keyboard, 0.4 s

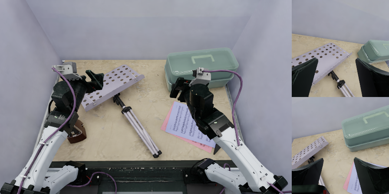R 156 643 435, -12 27 96, 96 26 4, 77. L -235 626 479, 15 8 99, 94 -33 -11, 88. Camera 977, 0 86 51, 100 0 0

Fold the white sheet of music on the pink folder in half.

R> a4 f110 w4 k23 e5 l3 x21
